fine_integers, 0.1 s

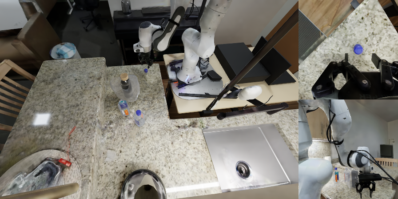R -84 -344 70, -1 -1 -100, 69 73 -2, 64. Camera 683 -424 823, -49 8 -87, 13 99 1
-8372,-34403,7034,-11572,-29129,229,6385

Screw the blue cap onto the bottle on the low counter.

-8581,-34175,3404,-11781,-29062,45,6368
